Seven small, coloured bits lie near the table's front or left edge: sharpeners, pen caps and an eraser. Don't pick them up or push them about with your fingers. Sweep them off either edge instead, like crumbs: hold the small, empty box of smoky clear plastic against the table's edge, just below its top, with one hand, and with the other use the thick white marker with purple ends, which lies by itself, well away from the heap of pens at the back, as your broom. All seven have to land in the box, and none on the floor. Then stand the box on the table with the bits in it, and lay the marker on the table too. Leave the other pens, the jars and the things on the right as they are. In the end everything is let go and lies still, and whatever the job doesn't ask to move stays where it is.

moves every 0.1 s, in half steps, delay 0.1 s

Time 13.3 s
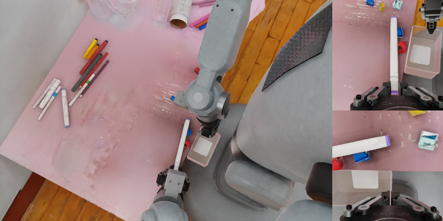C575 R544742294524596488544500590003e552627380 L513736272516586549596498472014e521619161

L539498490
L539498490
L537498490
L523498494
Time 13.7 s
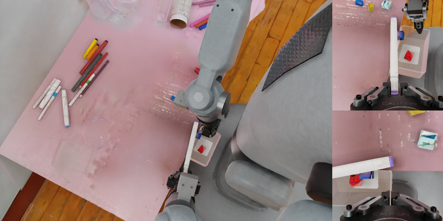C575 R545742295524596488544500590003e553627380 L519736271516586549596498472014e523617160

L504490498
L490482501
L488480503
L490482503
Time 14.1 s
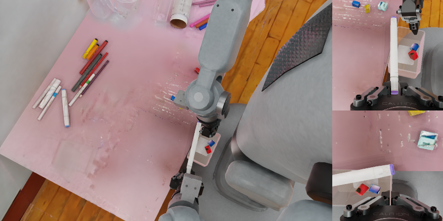C575 R545742295524596488544500590003e553627380 L520734270516586549596498472014e523616159

L492484503
L492486503
L492486503
L492486501
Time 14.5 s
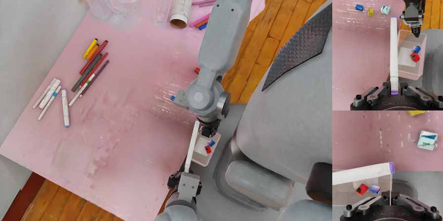C575 R545742295524596488544500590003e553627380 L519731271516586549596498472014e522615159

L494490501
L498494502
hold
hold
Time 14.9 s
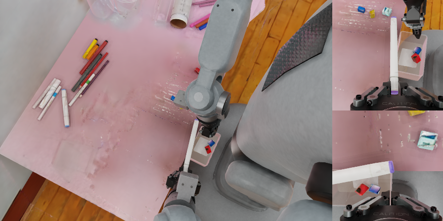C575 R545742295524596488544500590003e553627381 L518730271516586549596498472014e521615159

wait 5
R505500509 L483498524500504500490
R510500517 L467494549500508500490
R511500513 L465494549
R513498515 L472500543500506500490
R516498522 L471502549500508500490
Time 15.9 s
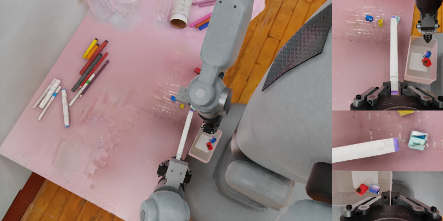C575 R546742298524596488544500590003e555626383 L512729280519586547594497467014e518621164

R514498522 L467500545
R514498520 L473504544500506500490
R516498526 L469504551498508498490
R516498526e528492519 L467502545
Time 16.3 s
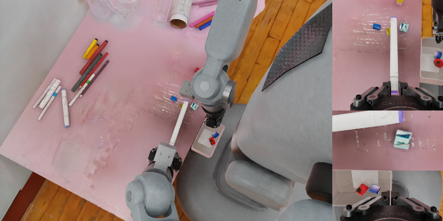C575 R550742304524596488544500590003e559624387 L505728291521586547593498463014e514628172

R514498523e528494519 L470508541500506500490
R518498524 L471510549498508500490
R516498522 L467506547
R514498520 L473510544500506500490
